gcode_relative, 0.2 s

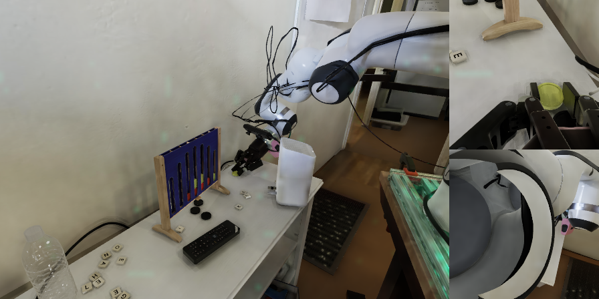R 592 -277 14, 44 74 -50, 86 -51 0, 31. Camera 336 571 515, 31 -85 -42, -94 -35 0

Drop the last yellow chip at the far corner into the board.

G91 G1 X-0.9 Y6.4 Z3.3 A-0.6 B0.5 C1.3 S0.0
